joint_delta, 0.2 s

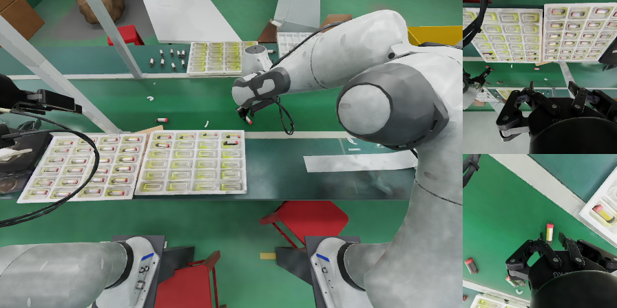R joints 17 43 8 -94 -8 136 -2, 624 -73 29, -1 0 -100, -53 85 0, 44. L joints 2 -62 9 -160 6 125 7, 348 424 393, 46 1 -89, -1 100 1, 88. Camera 63 -2 708, 45 2 -89, 0 -100 -2

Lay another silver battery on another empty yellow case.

R502515497508499507500495
